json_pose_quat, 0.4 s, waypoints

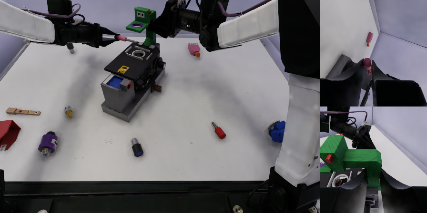R 500 -28 200, 45 89 0, 89 -45 -2, 24. L 569 115 117, 68 -62 -38, 36 -16 92, 15. Camera -85 -25 483, 64 -4 -76, -3 -100 3
{"right": {"position": [0.500, -0.028, 0.200], "rotation": [0.375, -0.606, -0.364, -0.599], "gripper": 0.024}, "left": {"position": [0.569, 0.115, 0.117], "rotation": [0.522, 0.738, 0.381, 0.193], "gripper": 0.015}}

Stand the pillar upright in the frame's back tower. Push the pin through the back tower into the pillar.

{"right": {"position": [0.501, -0.028, 0.203], "rotation": [0.372, -0.600, -0.368, -0.605], "gripper": 0.000}, "left": {"position": [0.564, 0.107, 0.118], "rotation": [0.520, 0.742, 0.374, 0.196], "gripper": 0.000}}
